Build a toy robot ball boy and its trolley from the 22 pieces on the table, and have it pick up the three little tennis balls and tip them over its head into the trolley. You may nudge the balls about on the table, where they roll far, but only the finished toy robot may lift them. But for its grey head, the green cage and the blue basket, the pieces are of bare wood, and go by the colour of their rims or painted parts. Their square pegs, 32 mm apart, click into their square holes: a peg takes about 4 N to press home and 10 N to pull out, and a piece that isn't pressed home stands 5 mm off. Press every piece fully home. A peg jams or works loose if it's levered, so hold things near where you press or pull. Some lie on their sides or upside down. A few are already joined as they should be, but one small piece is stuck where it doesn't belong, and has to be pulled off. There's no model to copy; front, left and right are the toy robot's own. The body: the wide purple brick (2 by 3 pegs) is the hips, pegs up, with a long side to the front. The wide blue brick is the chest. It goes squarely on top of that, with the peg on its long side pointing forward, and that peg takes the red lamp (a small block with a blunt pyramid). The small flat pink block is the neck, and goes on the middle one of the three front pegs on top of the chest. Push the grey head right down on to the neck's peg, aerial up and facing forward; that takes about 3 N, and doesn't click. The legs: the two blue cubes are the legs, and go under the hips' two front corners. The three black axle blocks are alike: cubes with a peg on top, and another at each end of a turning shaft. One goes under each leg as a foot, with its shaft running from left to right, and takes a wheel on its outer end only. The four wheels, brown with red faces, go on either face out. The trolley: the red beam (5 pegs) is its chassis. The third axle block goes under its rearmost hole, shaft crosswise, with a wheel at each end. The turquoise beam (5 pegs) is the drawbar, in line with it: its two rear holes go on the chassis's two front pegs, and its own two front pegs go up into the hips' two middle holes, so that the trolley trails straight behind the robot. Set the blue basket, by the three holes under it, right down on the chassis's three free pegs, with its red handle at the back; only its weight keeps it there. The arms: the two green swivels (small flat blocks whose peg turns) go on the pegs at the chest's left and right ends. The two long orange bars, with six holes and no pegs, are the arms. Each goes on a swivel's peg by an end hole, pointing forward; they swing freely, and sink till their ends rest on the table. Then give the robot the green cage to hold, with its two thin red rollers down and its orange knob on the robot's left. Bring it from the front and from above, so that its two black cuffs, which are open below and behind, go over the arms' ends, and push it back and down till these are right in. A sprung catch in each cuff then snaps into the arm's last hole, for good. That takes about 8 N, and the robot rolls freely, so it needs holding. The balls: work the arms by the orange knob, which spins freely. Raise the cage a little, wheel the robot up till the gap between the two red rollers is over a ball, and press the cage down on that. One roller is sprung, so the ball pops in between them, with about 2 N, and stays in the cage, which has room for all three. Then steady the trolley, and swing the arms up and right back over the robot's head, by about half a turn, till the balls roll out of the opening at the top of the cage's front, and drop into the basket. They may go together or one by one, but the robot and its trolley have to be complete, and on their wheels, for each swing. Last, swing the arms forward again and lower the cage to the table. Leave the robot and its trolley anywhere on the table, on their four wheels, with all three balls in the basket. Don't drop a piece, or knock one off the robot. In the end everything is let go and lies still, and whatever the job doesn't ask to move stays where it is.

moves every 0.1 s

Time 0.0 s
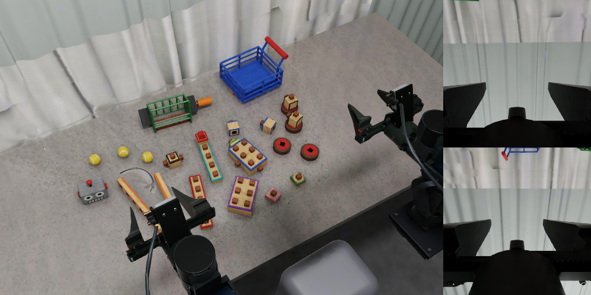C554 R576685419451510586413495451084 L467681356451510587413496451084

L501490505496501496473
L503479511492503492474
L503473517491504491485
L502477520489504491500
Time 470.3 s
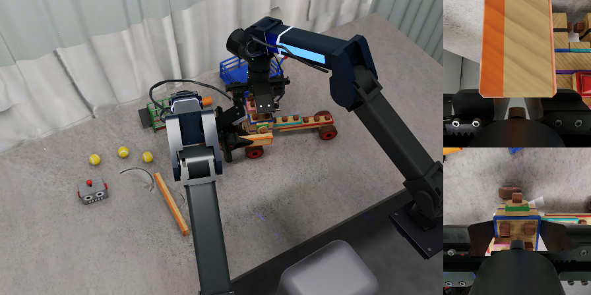C554 R523727458501600500600499510063 L516727421584553510488499599015

hold
hold
hold
L498501502
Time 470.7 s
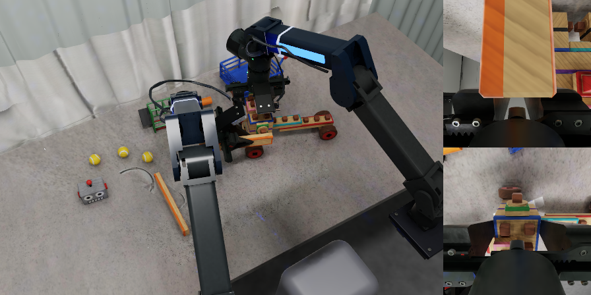C554 R523727458501600500600499510063 L516726421584553510488499599015

L497503504
L498502504
L499501503
L500500503
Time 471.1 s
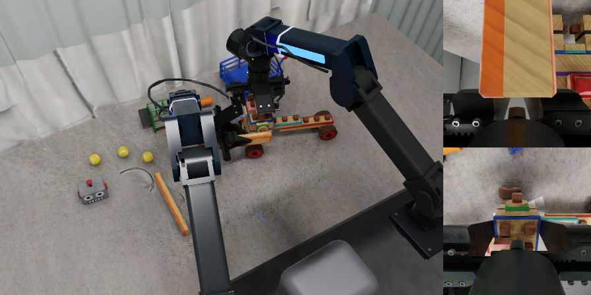C554 R523727458501600500600499510063 L515727423584552511488499599015

L500500502
L500500502
L500500502
L500500503
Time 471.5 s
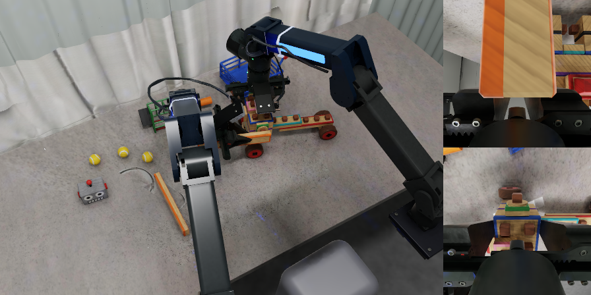C554 R523727458501600501600499510063 L515727423585552510488500599015

L500500503
L500500503
L500500503
L500500503
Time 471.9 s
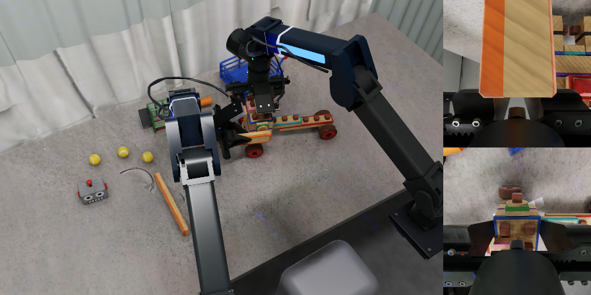C554 R523727458501600501600499510063 L515727424585552509488501599015

L500500503
L500500503
L500500502
L500500502
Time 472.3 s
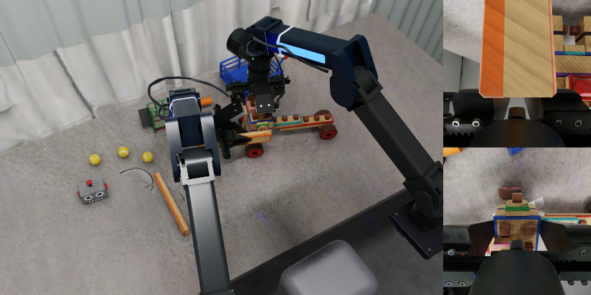C554 R523727459501600501600499509063 L515727424585552510488501599015

hold
hold
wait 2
L500500499
L500500498
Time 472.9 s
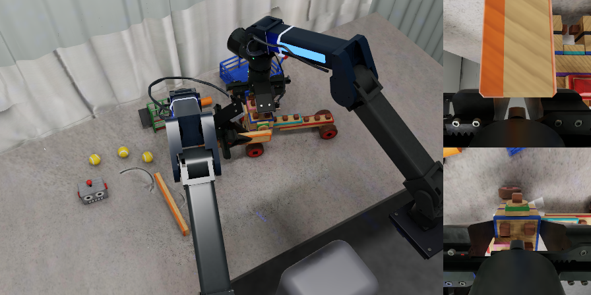C554 R523727459501600501600499509063 L515727424585552510488500599015

L500500497
L500499497
L502498497
L503497496499499500490
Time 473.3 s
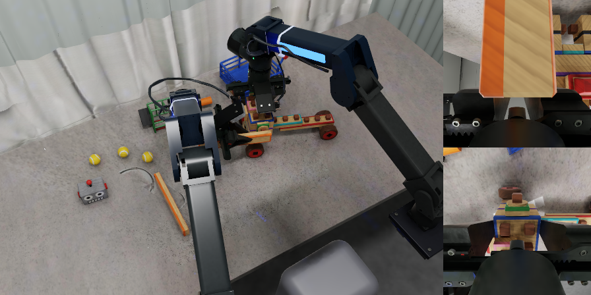C554 R523727458501600500600499509063 L516727424585552511488499599015

L502497497
L500498498
L500498498
L500498498
L500498498
L500498498
L500498498
L500498498
